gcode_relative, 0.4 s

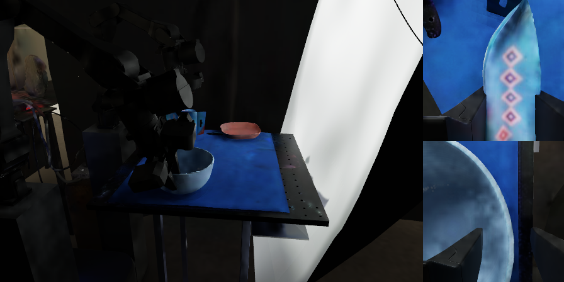R 375 -244 65, 33 22 -92, 1 -97 -23, 33. L 311 146 94, 17 -5 -98, -39 -92 -2, 25. Camera 511 -755 354, -11 92 -37, 99 11 0

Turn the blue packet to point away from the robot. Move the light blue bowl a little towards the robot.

T1 G91 G1 X0.0 Y0.0 Z0.0 A0.0 B0.0 C0.0 S33.7
T2 G91 G1 X-4.3 Y0.6 Z-14.9 A-1.9 B-1.7 C18.9 S21.2
